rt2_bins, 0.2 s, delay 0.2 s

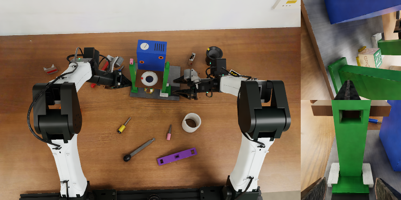R 421 -93 54, 11 96 -27, 99 -12 0, 51. L 447 103 43, 5 -82 -56, -28 -55 79, 2. Camera 70 30 787, 37 -2 -93, -3 -100 1

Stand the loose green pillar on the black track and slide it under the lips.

0 128 128 128 128 128 128 125 128 125 128 128 128 128 248
